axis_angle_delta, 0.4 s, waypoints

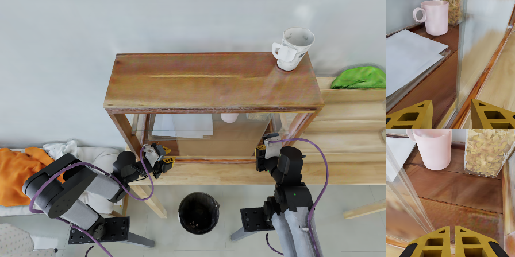R 225 -291 125, 85 15 -50, 17 -99 0, 0. L 238 42 88, 47 -85 -23, -87 -49 1, 30. Camera -107 -43 889, 49 -1 -87, -6 -100 -3

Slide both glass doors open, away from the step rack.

right position: 1.8 6.3 1.8; rotation: 0.22 -0.83 0.51 10.9
left position: -1.5 1.4 2.0; rotation: 0.06 -0.03 1.00 20.0; gripper: 3.0
